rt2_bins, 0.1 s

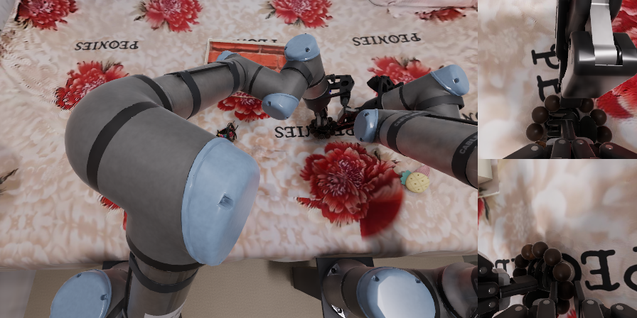R 480 -331 52, 14 47 -87, -15 -86 -49, 19. L 493 -288 59, -10 -46 -88, -98 21 0, 0. Camera 72 5 737, 39 -1 -92, -1 -100 1

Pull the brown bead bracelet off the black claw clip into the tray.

0 128 129 134 128 128 128 254 129 133 134 128 128 128 255
